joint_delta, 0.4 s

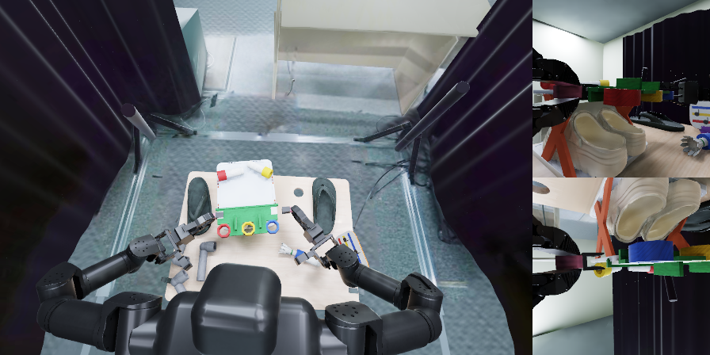R joints -32 -66 82 -109 36 16 -38, 436 -155 171, 78 63 2, -2 0 100, 18. L joints -22 73 -69 -102 -44 -9 44, 386 180 168, 62 -79 2, 2 -1 -100, 18. Camera 58 -46 1233, 44 1 -90, 5 -100 1

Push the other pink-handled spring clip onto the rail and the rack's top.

R501505500498492500502482 L500500500500500500500482
